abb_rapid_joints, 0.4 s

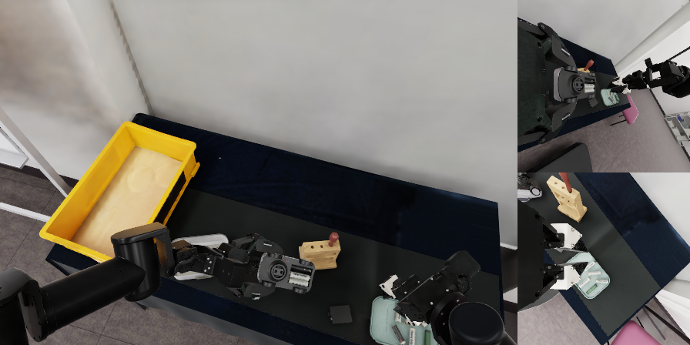R joints -39 -38 69 -72 -130 12 -55, 506 -242 64, 21 -2 -98, -60 -79 -11, 29. L joints -27 39 -65 -68 3 -21 -25, 453 56 193, 31 -78 -55, -90 -5 -43, 76. Camera 179 20 1058, 51 17 -84, 31 -95 0
T_ROB_R: MoveAbsJ [-39.0,-38.2,69.4,-71.6,-129.6,12.4,-55.1], vmax, fine, tool0;
T_ROB_R: g_MoveTo 29.5;
T_ROB_L: MoveAbsJ [-27.4,38.7,-64.5,-68.2,2.8,-20.7,-25.3], vmax, fine, tool0;
T_ROB_L: g_MoveTo 76.2;

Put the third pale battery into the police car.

T_ROB_R: MoveAbsJ [-43.8,-37.9,72.1,-59.6,-129.2,25.5,-52.8], vmax, fine, tool0;
T_ROB_L: g_MoveTo 35.8;
